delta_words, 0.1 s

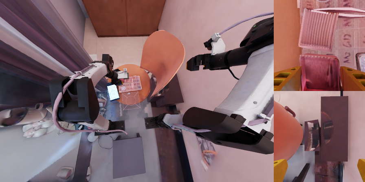R 335 319 253, -6 89 45, 99 1 12, 94. L -94 574 284, 41 90 16, 12 12 -99, 49. Camera 631, 5 95 31, 100 -6 0

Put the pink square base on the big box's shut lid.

R right 0 tipaway 0 open 1 L left 5 down 21 near 5 tipnear 3 ccw 1 close 5
